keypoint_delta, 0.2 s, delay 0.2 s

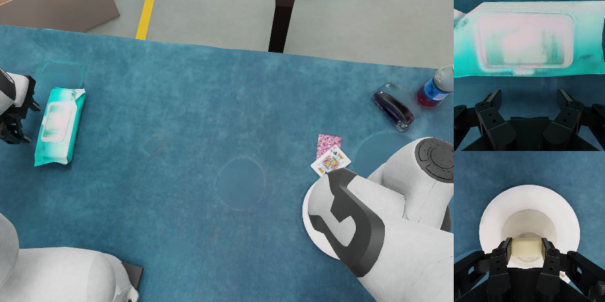R 279 799 132, -1 100 -5, -96 1 27, 40. L -482 862 364, 8 100 -3, -8 -2 -100, 76. Camera 891, 0 95 32, 100 0 0

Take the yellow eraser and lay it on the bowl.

R500501505460501510536500489 L501500501502502499505498508
